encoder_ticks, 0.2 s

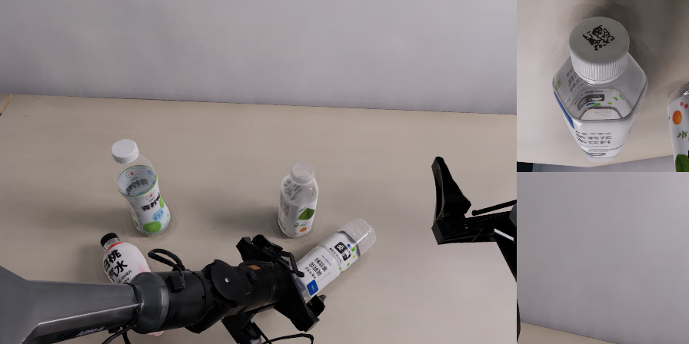R joints 3 44 -26 -22 -17 12, 284 -260 353, 98 18 8, 17 -97 15, 98. L joints -59 107 -54 -88 -5 -101, 257 -70 77, 46 -50 -73, 75 67 1, 99. Camera -2 -27 677, 62 4 -79, 7 -100 0
2086,2543,1749,1800,1850,2181,98,1371,3266,1436,1046,1992,898,99

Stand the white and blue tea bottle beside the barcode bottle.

2086,2543,1749,1800,1850,2181,99,1386,3389,1340,1097,2011,850,99
